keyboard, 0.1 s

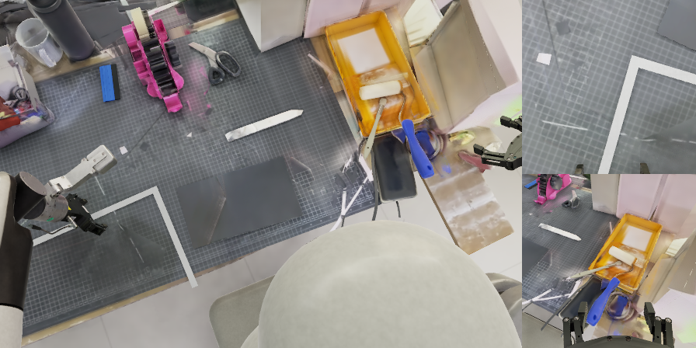R 424 798 295, -56 57 60, 72 -3 69, 69. L -380 1034 196, 16 98 9, 67 -5 -74, 69. Camera 1071, 0 96 27, 100 0 0

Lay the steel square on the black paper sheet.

L> a3 f3 k1 e4 j2
